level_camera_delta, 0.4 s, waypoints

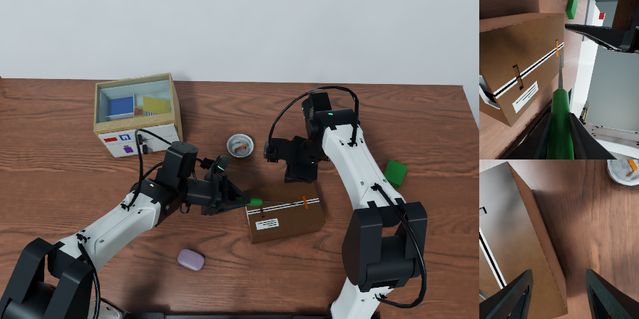R 122 743 348, -30 95 4, 16 1 99, 49. L 4 708 255, 91 41 -3, 41 -91 5, 16. Camera 879, -1 89 46, 100 1 0

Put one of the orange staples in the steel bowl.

R533485450501470504501 L500500500500500500484
